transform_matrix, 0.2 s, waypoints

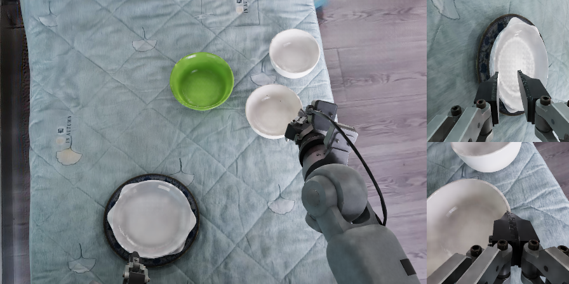R 627 -194 47, 72 -4 -69, -27 -94 -22, 3. L 372 147 83, 70 -1 -72, 67 -34 66, 18. Camera 153 34 1208, 35 -4 -94, -12 -99 0
right matrix: 0.639 -0.265 0.722 0.627 -0.340 -0.939 -0.045 -0.194 0.690 -0.217 -0.690 0.047; gripper: 0.003
left matrix: 0.254 0.672 0.695 0.372 0.939 -0.343 -0.012 0.147 0.231 0.656 -0.719 0.083; gripper: 0.018

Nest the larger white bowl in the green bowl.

right matrix: 0.641 -0.262 0.721 0.627 -0.335 -0.941 -0.044 -0.194 0.690 -0.214 -0.691 0.047; gripper: 0.000
left matrix: 0.257 0.669 0.697 0.372 0.939 -0.345 -0.016 0.147 0.230 0.658 -0.717 0.083; gripper: 0.020
